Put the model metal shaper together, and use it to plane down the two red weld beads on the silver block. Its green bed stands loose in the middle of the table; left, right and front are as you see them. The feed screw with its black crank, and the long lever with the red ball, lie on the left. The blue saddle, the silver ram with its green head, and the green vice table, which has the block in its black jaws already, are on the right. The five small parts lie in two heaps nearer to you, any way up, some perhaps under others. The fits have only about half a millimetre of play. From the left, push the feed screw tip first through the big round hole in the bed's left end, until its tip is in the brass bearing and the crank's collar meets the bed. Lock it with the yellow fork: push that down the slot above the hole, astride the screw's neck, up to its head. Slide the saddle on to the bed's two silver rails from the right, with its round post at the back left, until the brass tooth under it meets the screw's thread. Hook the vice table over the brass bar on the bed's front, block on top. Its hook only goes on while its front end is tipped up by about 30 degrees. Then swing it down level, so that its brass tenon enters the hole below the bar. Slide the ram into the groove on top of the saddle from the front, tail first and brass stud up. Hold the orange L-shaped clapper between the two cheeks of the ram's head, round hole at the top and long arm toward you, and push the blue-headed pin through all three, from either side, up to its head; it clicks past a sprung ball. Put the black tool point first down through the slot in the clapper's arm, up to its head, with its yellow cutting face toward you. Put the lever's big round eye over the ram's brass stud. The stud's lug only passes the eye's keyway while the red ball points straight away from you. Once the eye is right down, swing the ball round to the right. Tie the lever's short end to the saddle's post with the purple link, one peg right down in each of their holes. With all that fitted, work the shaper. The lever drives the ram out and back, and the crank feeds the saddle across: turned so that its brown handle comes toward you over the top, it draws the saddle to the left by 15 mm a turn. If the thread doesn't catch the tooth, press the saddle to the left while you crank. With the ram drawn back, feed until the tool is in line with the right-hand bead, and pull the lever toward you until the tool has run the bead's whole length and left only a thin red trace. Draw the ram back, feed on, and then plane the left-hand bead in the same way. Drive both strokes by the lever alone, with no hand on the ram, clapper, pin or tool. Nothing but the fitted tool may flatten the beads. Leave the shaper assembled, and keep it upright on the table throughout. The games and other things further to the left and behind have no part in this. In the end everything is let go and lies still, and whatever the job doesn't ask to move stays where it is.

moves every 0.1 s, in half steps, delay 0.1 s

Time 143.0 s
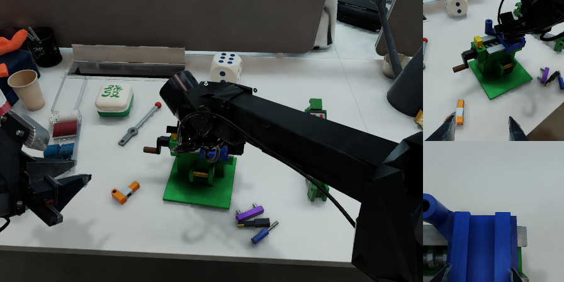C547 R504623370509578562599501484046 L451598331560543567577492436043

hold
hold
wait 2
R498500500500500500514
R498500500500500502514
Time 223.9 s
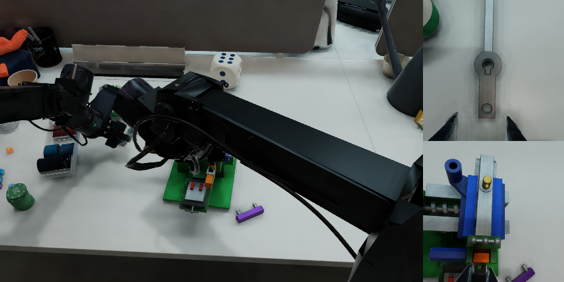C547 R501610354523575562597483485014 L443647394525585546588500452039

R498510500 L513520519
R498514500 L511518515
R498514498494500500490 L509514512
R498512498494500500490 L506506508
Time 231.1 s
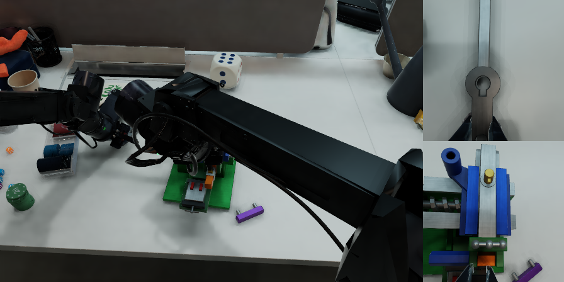C547 R500613354522579558597485483014 L445652397525585547588500452016

R506482504506500496490
R506484504506500496490
R506486504506500496490
R506488504
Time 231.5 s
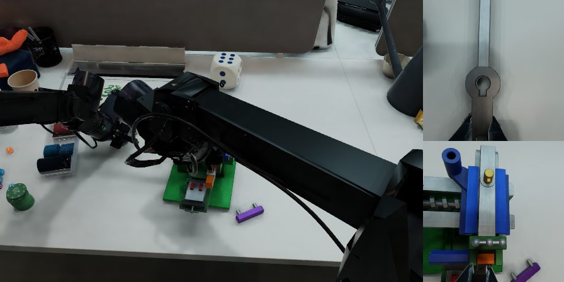C547 R500613354523578558597484484014 L445652397525585547588500452016

R506488506
R506492506
R506494506
R506494506
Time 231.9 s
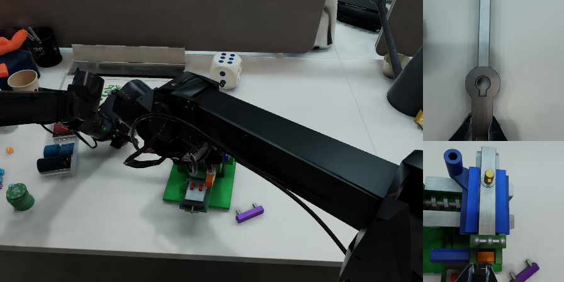C547 R500612354522578558597484484014 L445652397525585547588500452016

R506494506
R506496506
R504496506
R504496504
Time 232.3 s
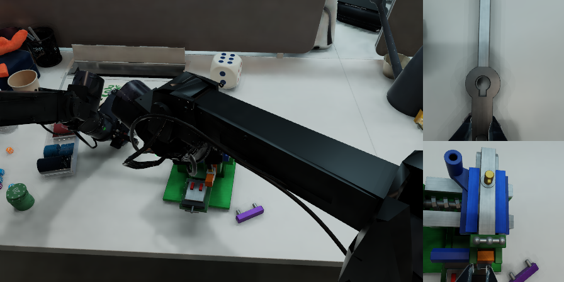C547 R500612354523578559597483484014 L445652397525585547588500452016

R504496504
R504496504
R504498504
R504498504
R504498504
R504498502
R504498502
R504498502
R504498502
R502498502
R502498502
R502498502
hold
R504498500502498500490
R504498500504498500490
R504500500504496498490
R502506500
R502510500
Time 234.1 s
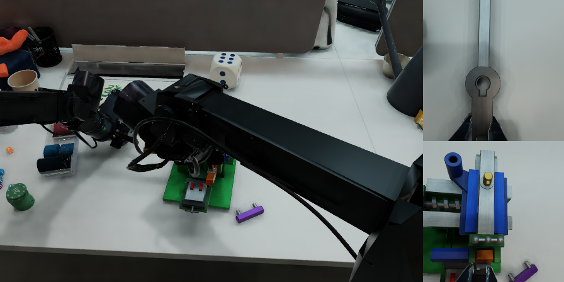C547 R500611353522577560598484485014 L445652397525585547588500452016

R500510502
R498512502
R498512502
R496510502
R494512502
R492512502
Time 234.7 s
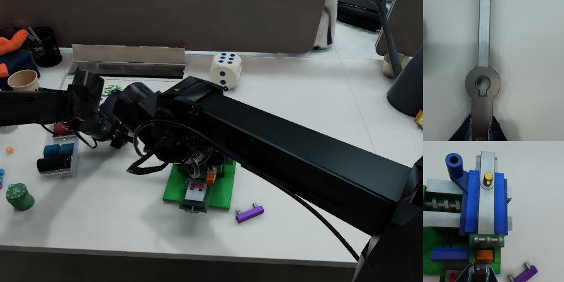C547 R500611353522576561598484485014 L445652397525585547588500452016

R490512503
R490512503
R492516502
R494518502
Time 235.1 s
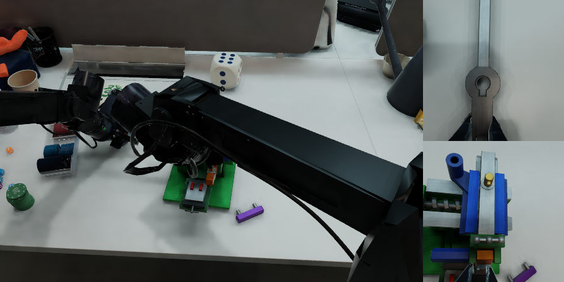C547 R500611353523576561597482485014 L445652397525585547588500452016

R492518502
R492518502
R492518500
R492518500
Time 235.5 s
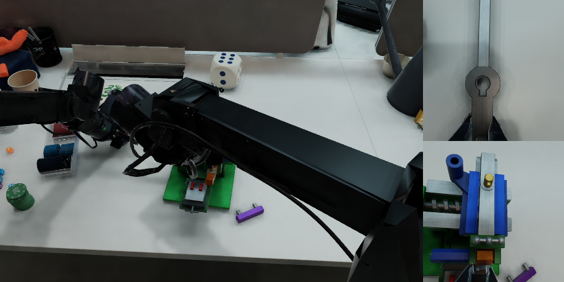C547 R500611353523575562597482485014 L445652397525585547588500452016

R492516500
R494516500
R494514500
R494514500
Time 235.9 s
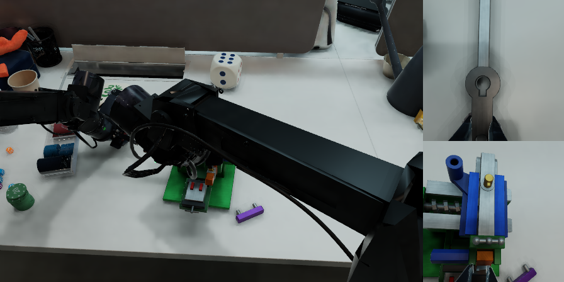C547 R500611354524574563597482485014 L445652397525585547588500452016

R494512498
R492512496
R494512496
R494508494
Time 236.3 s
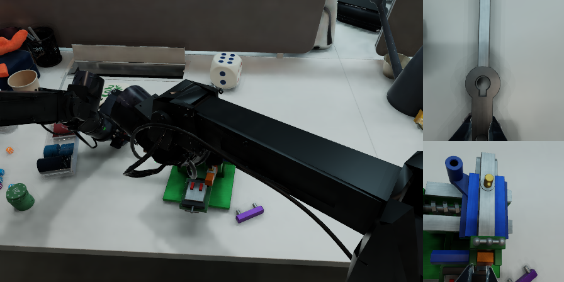C547 R500612354524574563597482485014 L445652397525585547588500452016

R494508494
R494508494
R494506494
R494506494
R494506494
R494506494
R494504494
R494504494
R494504494
R494504494
R494504494
R496504494
R496504496
R498504496
R498502496
hold
R502502500498500504490
R504504500499500510490
